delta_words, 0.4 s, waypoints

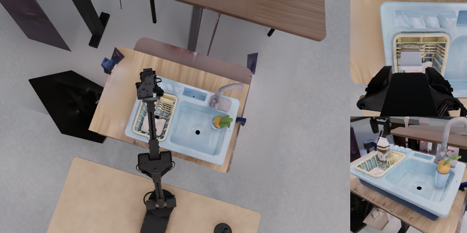R -84 1022 282, -3 100 -7, 96 1 -30, 50. Camera 1180, 0 98 19, 100 0 0

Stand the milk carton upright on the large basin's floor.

R right 2 down 43 near 2 tipnear 2 tipleft 1 open 1
